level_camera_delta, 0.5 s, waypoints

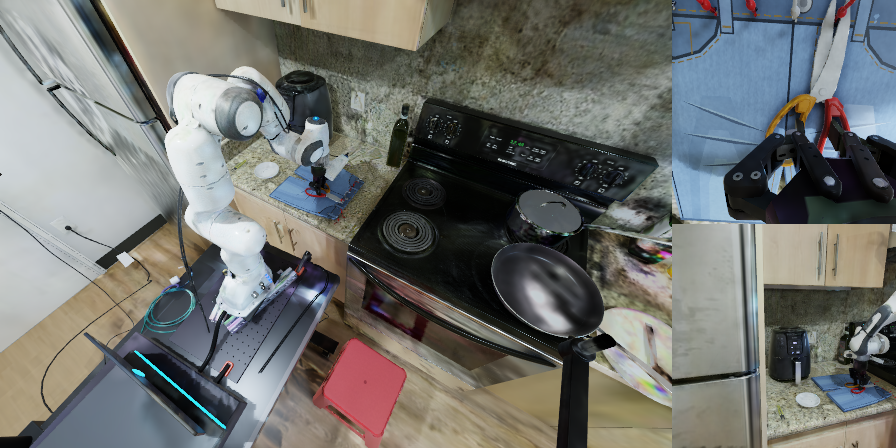R -77 852 843, -1 100 0, -49 0 -87, 34. Camera 881, -1 80 61, 100 1 0

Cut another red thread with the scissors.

R499500499500500500528
